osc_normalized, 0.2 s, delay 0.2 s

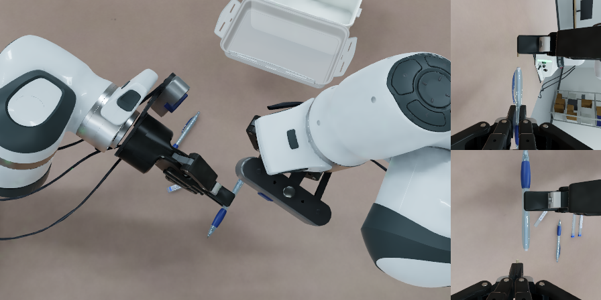R 291 -72 167, 25 30 -92, 43 81 39, 2. L 226 -7 160, -43 -81 -41, -26 -32 91, 8. Camera 0 -3 799, 43 -1 -90, 0 -100 1

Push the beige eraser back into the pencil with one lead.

[0.000, 0.000, 0.000, 0.000, 0.000, 0.000, 0.97, 0.000, 0.000, 0.000, 0.000, 0.000, 0.000, 0.88]
